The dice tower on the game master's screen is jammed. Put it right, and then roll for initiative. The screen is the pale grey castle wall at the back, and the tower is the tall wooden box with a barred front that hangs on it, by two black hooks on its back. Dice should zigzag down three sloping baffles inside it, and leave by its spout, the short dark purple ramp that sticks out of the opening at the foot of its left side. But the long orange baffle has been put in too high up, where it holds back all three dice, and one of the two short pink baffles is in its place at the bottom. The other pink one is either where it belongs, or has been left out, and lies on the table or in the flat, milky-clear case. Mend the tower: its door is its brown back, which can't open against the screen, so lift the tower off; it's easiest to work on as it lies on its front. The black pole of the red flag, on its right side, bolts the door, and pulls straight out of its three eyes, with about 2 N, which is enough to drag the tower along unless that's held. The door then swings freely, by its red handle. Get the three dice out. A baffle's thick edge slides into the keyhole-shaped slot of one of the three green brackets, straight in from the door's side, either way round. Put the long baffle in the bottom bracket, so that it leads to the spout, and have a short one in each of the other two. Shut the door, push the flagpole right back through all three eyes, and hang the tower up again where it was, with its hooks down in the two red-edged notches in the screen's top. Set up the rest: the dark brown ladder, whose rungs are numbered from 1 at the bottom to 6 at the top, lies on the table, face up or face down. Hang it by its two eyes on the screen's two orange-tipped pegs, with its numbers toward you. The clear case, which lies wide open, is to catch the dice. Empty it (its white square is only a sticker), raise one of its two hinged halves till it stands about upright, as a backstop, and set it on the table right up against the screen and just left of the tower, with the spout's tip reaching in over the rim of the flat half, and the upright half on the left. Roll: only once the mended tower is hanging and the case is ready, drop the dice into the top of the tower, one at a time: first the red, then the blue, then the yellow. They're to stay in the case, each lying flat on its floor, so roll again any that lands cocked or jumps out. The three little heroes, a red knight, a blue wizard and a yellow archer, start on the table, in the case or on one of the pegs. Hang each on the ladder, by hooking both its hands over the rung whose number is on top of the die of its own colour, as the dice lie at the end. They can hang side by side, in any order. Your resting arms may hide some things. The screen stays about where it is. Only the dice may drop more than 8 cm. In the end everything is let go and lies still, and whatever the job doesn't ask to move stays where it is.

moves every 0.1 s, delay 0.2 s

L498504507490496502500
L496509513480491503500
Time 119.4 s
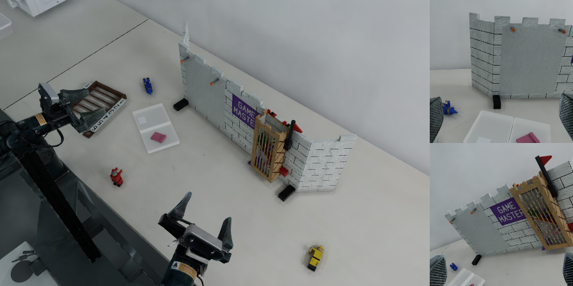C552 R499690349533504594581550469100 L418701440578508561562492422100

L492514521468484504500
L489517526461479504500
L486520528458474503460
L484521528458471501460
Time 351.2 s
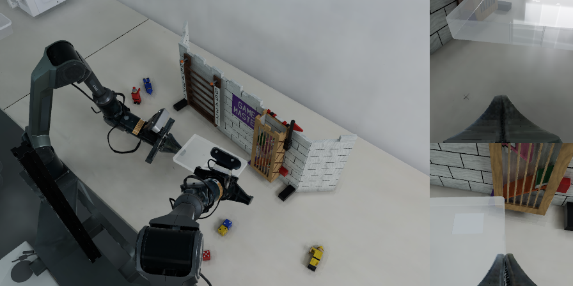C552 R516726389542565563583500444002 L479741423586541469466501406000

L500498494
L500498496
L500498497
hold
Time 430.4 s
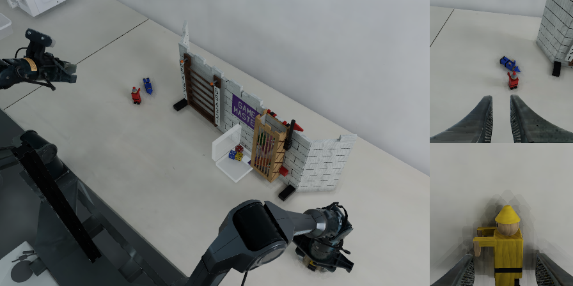C552 R566752341501600501586500450054 L403682454539557572588500452017

hold
R500500500500500500460
R500500500500500500460
R500500500500500500461
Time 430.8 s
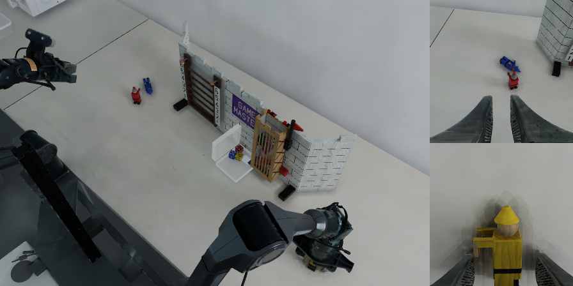C552 R566752341501600501586500450040 L403682454539557572588500452017

R500500500500500500480
R500500500500500500482
R500500500500500500482
R500500500500500500482
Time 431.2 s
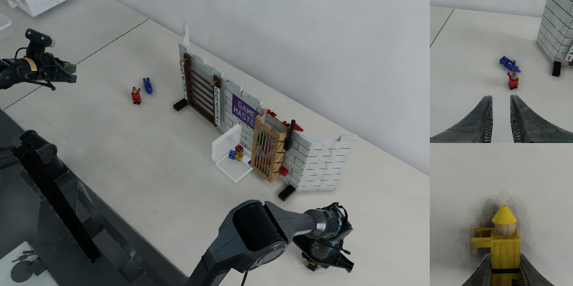C552 R566752341501600501586500450020 L403682454539557572588500452017

R498487502500499500490
R497473503500498500490
R483472516499483500490
R471475529499469499490
R459485539499457499490
R452494538499453500490
R448499533499451500490
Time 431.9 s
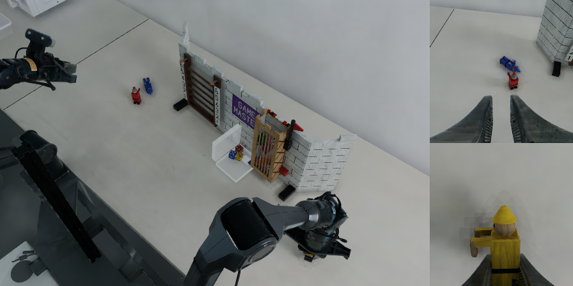C552 R560745348502600502596499473020 L403682454539557572588500452017

R448501530499451500490
R448501528500451499490
R449501525500452499490
R450501521501453499490
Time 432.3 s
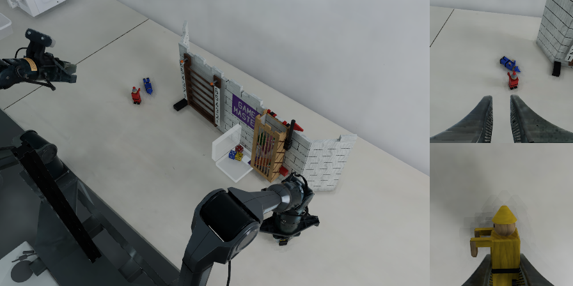C552 R542747358499600500596501528020 L403682454539557572588500452017

R451501517501455499490
R458500512501460499490
R464500509501466499490
R476503506501477499490
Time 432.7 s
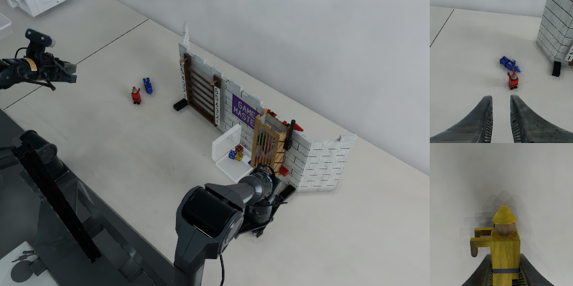C552 R526748363498600499570502571020 L403682454539557572588500452017

R485507504501485499490
R492505503501492499490
R496502502501496499490
R498501501
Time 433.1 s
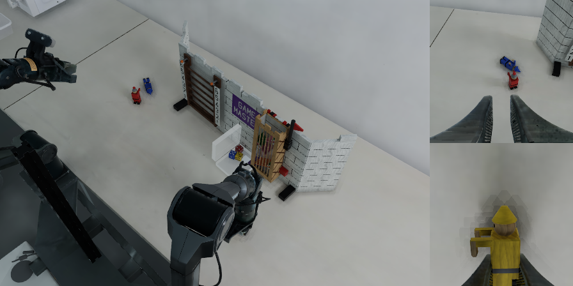C552 R520750364499600500554501584020 L403682454539557572588500452017

hold
hold
hold
hold
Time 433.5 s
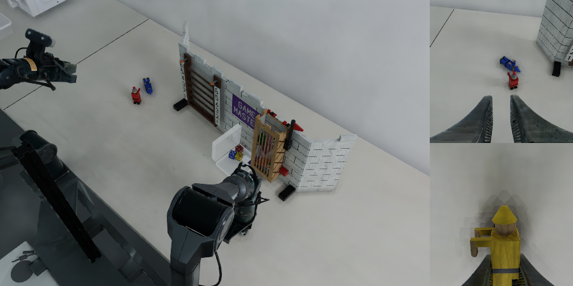C552 R520750365499600500554500584020 L403682454539557572588500452017

hold
hold
hold
hold
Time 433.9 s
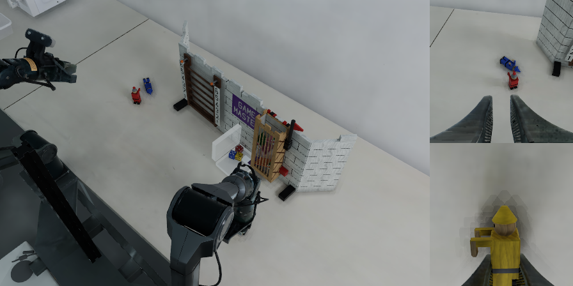C552 R519750365499600500553500585020 L403682454539557572588500452017

R500503500 L511497513502503501540
R501506500500501501490 L523493525504505502540
R501509500 L546489537508510503535
R501511500500501502490 L564485543512514502516
R500508499 L578486536514517501505
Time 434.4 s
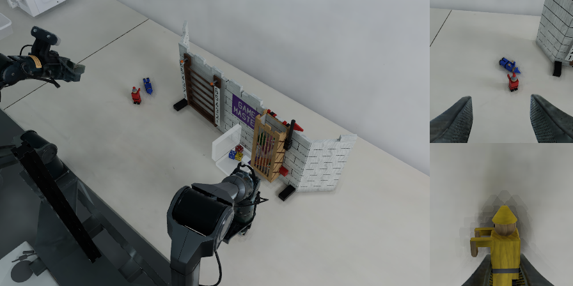C552 R520751365499600500553500585020 L409683459541558570585503448061

R501505499 L585489527513519500500
R501503499 L589495512511521498500
R501502499 L590499502510522497500
R501502499500501501535 L589505487508524497500
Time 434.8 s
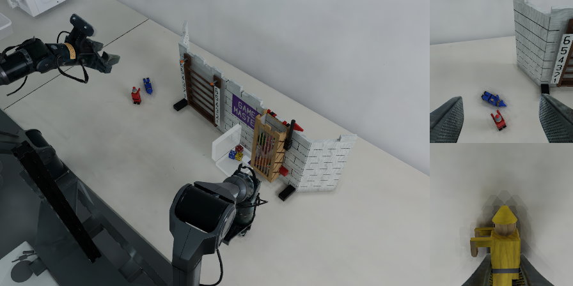C552 R519752365498600500552500585020 L435681469553551567572513432066

R501502499500501501535 L588509477506526497500
R501488499500501500528 L583513467504526497500
R501473499500501500508 L579516461503525497500
R503455499502504499500 L572519454502525497500
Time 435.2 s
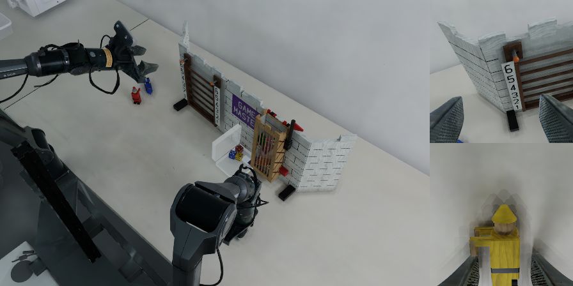C552 R520753365498600501552500585053 L463687463570548552551517416066

R506442499503508498500 L568520450502525497500
R513439495509521496500 L562522444500525497500
R519441490514533494500 L559524439499525496500
R522443485518541493500 L553527433498525497500
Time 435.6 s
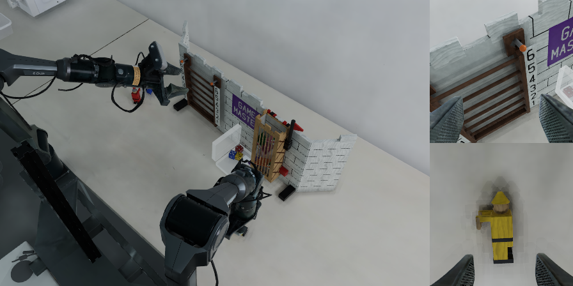C552 R521738365500600505559496581053 L484696447582548531526518405066

R522446482520544494500 L548529430498525497500
R518449477521544496500 L540530427497524497500
R515451474521544497500 L535530426497524497500
R512453472522543497500 L527531424496524498500
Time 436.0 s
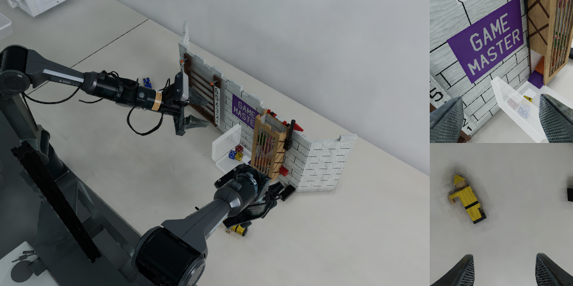C552 R529720360515596524587476543053 L500708425587548506499516401066

R510454470524543497500 L521532423495524499500
R507455468525542498500 L513534421494524501500
R505456466527542498500 L507535420493524502500
R502457465528540498500 L500535425492522502500
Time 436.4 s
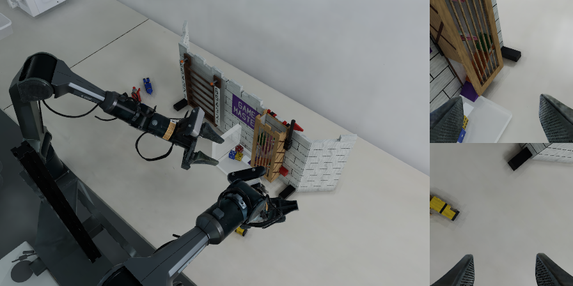C552 R533706350533587536594468491053 L506721400585549481472511405066

R499459464529540498500 L495534429492521502500
R495462465530537498500 L495534447493516502500
R493464465530535498500 L496534461495511501500
R492470469527530498500 L500528479496506500500
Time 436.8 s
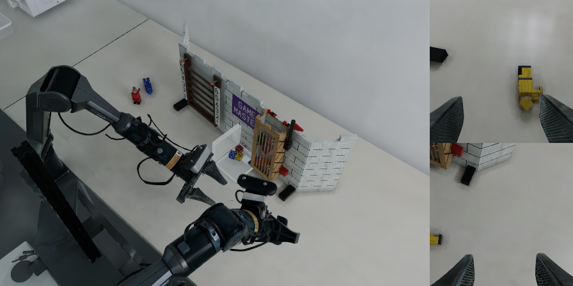C552 R533692339553573542578477442053 L504734377575551458450503413066

R491475474524525498500 L503522490498503498500
R492482481518518498500 L505510497498501497500
R494487485514514498500 L505501499499500497500
R497492490508508499500 L505497499
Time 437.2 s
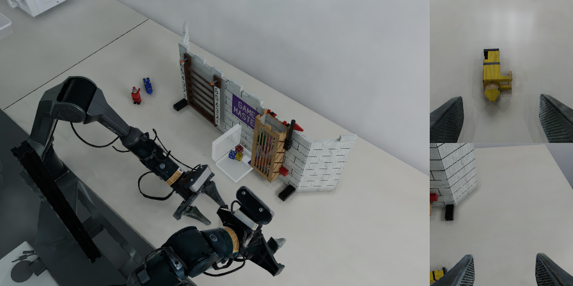C552 R531684331568560543557495418053 L503744372572552453446500416066

R498495494504505499500 L504496499
R499496497 L504496499
R499496498 L504496499
R499496498 L504497499
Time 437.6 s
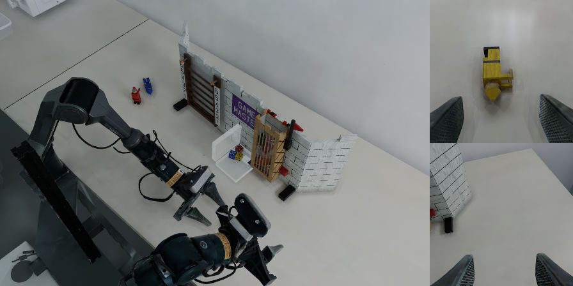C552 R530683328571557542551500414053 L503744372572551453446500416066

R499496498 L503498499
R499497498
R499498498
R500498499
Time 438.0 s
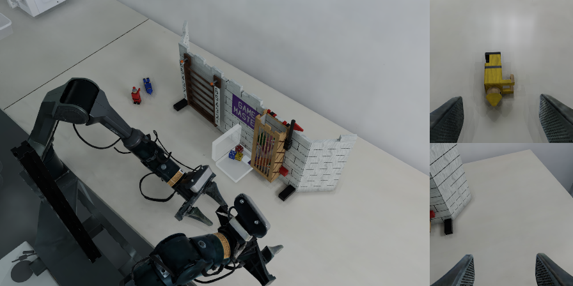C552 R530682328572556541550500413053 L504743372573550453446500416066

hold
hold
hold
hold
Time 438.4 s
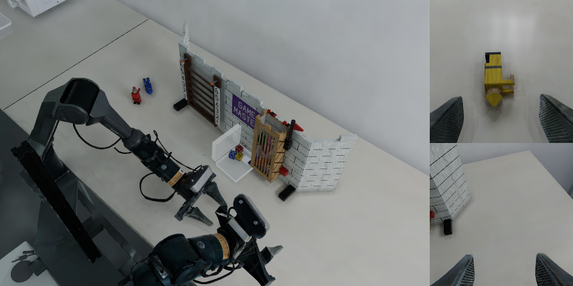C552 R530682328572556541550500413053 L504743372573550453446500416066

hold
hold
hold
hold
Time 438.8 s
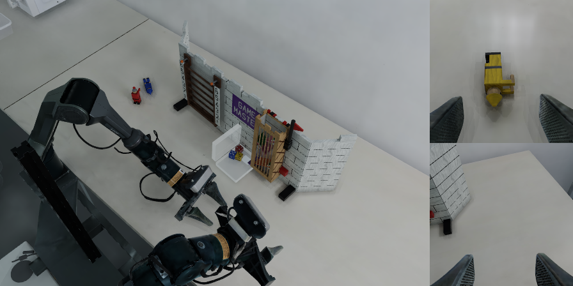C552 R530682328572556541550500413053 L504743372573550453446500416066

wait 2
L509506494
L519512488500499500500
L524515485
L524517485
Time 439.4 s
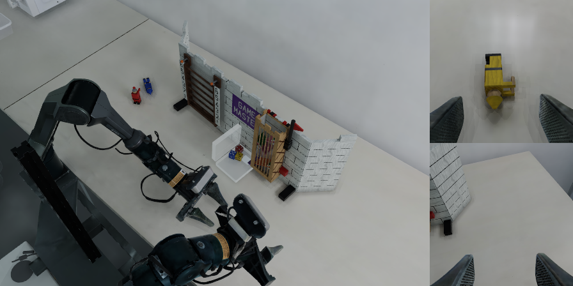C552 R530682328572556541550500413053 L507744370573549453446500416066

L519516490
L516514493
L509510497
L504506500501498502500
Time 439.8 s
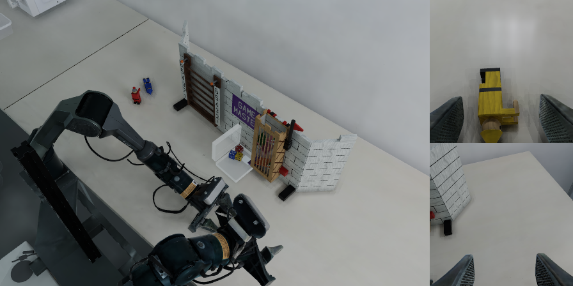C552 R530682328572556541550500413053 L514749365574548452445501416066

L500504501
L499503502
L499502502
L499503502
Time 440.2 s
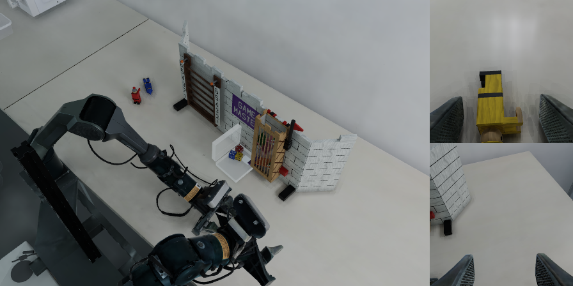C552 R530682328572556541550500413053 L515749365574548453446501416066

L499502502
hold
hold
hold
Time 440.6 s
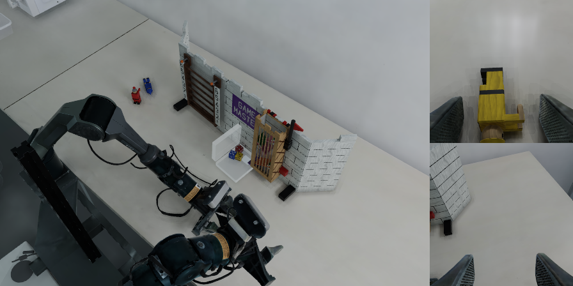C552 R530682328572556541550500413053 L515750365574550454447501415066

hold
L500499500500500500460
L500500500500500500460
L500499500500500500460
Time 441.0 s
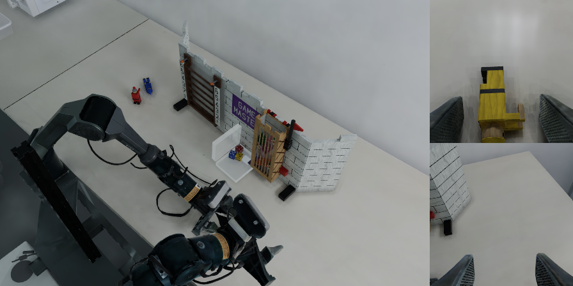C552 R530682328572556541550500413053 L515750365574550454447501415052

L500499500500500500467
L500499500500500500469
L500499500500500500469
L500499500500500500469
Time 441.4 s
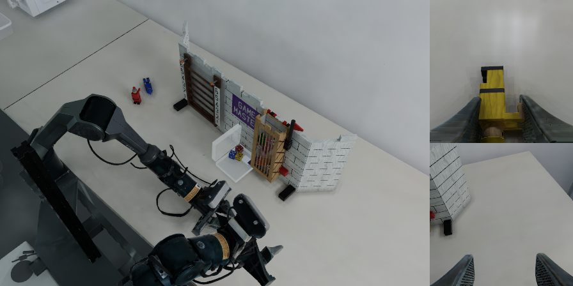C552 R530682328572556541550500413053 L515750365574550454447501415032

L501485503
L501471506500498500490
L506458526499489501490
L510455546499480502490
L507458566497472506490
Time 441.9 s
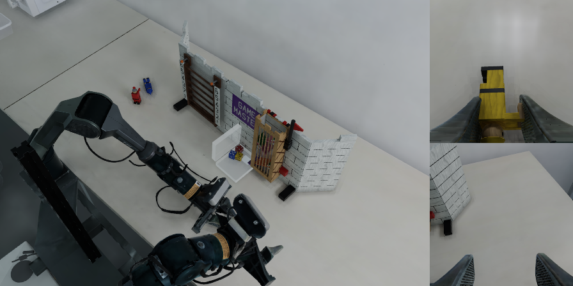C552 R530682328572556541550500413053 L516743366575550456449501414032

L503463579495466509490
L492465584492463511490
L484466584490462511490
L474468580488462511490
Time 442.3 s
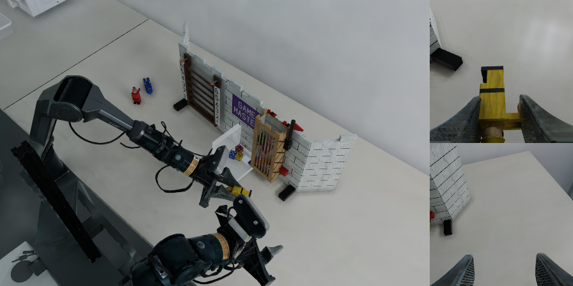C552 R530682328572556541550500413053 L517728388582554481480496402032

L466470576487462511490
L455472569484462511490
L446474563482461512490
L438483551476461514490
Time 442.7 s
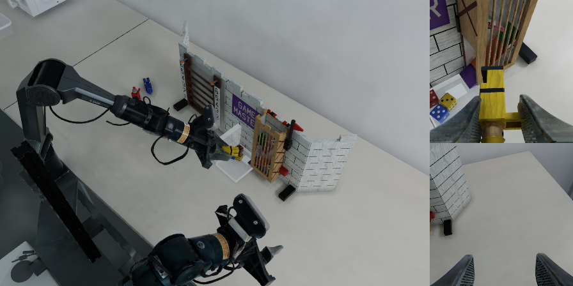C552 R530682328572556541550500413053 L508717413577563508524483404032

L434490541472461515490
L437502528467462516490
L441510520465464516490
L451520512464465515490
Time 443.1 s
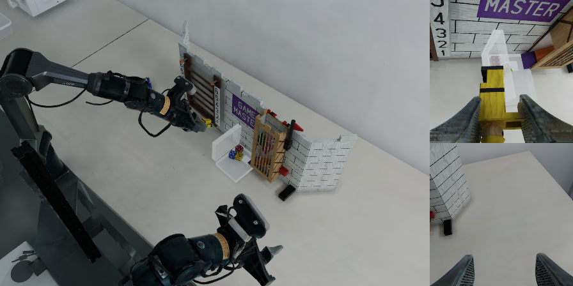C552 R530682328572556541550500413053 L488710427561577519564466431032

L458526507463466515490
L469533504463466514490
L477537502463465514490
L487543502463464514490
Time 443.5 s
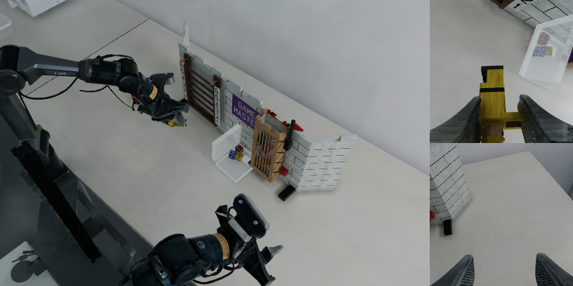C552 R530682328572556541550500413053 L473716430543590505589459478032

L492545502463464514490
L496543503465464513490
L499538504466464512490
L501531504470468510490
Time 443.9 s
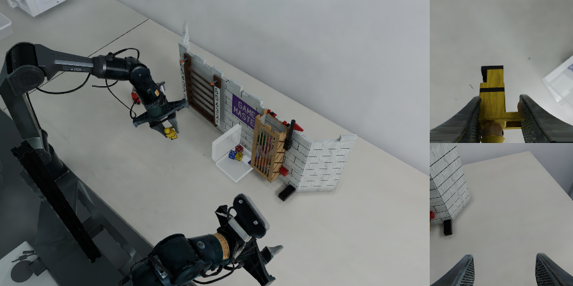C552 R530682328572556541550500413053 L470729431532593482592474529032

L502526505474472508490
L502522504482480506490
L501520503488487504490
L500514502493493502490
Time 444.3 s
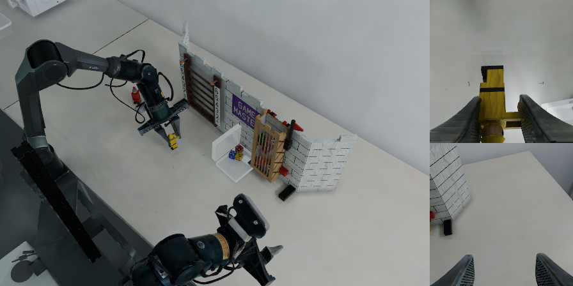C552 R530682328572556541550500413053 L471738432532589467578495562032

L499509501496496502490
L498507502
L498506502
L498506502
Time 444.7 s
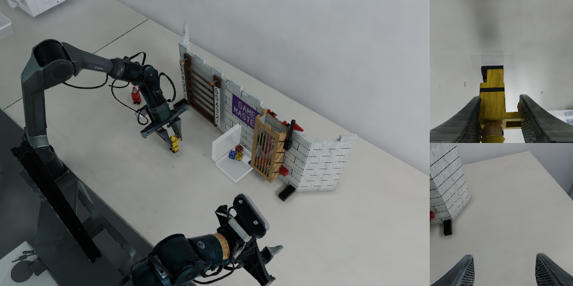C552 R530682328572556541550500413053 L471740432533587464575499566032

L498506502
L498505502
L499503502
hold
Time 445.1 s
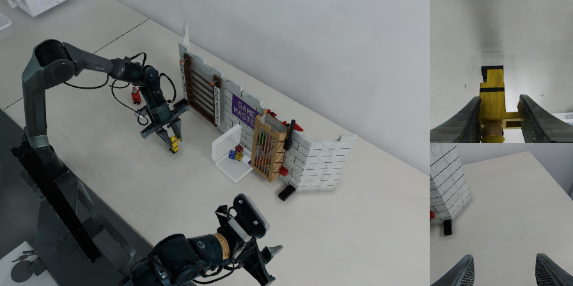C552 R530682328572556541550500413053 L471741432532587464575500567032

hold
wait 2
L501504500500500499490
L501507499499500499490
L501509499499501498490
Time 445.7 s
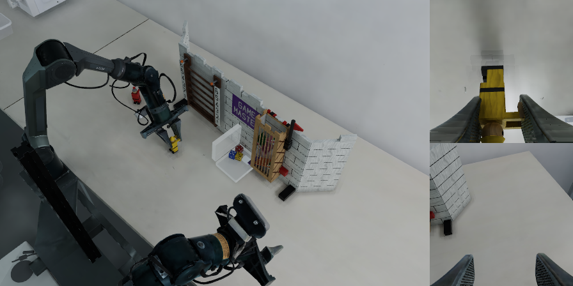C552 R530682328572556541550500413053 L471742433533587463574501567032

L501509499499501498490
L501506500
L501503500
hold
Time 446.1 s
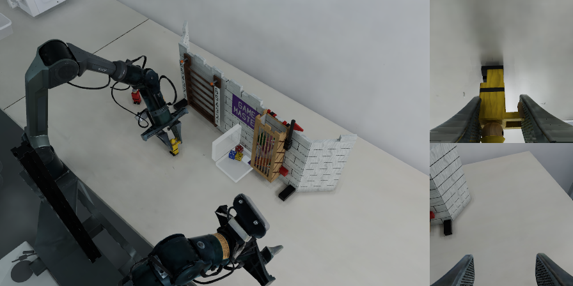C552 R530682328572556541550500413053 L471744432534586462573501568032

hold
L500501500500501500535
L500501500500501500535
L500501500500501500529
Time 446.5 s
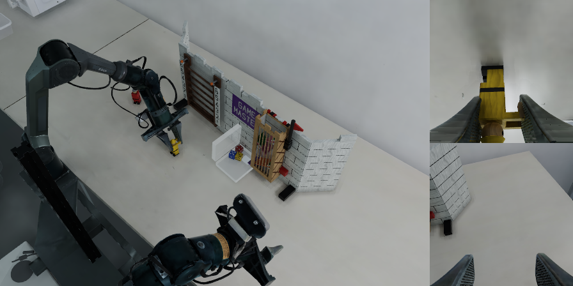C552 R530682328572556541550500413053 L471745432534586462574501568037

L500499500500501500509
hold
hold
hold
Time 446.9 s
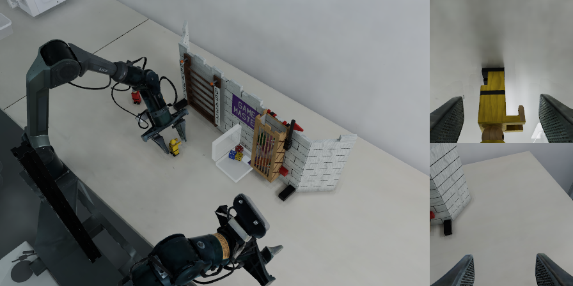C552 R530682328572556541550500413053 L471745432534586462574501567065

L495486506
L490473512
L485455515501500499500
L484443516501500497500
L495432505505503491500
L505427495508506484500
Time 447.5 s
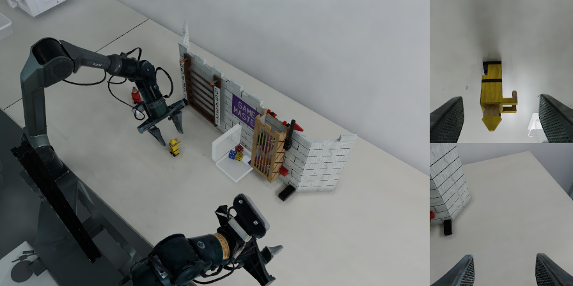C552 R530682328572556541550500413053 L468734437535586462574499567065

L526446480515513476490
L543467468521519470490
L550487462529522467494
L549496463534520467500
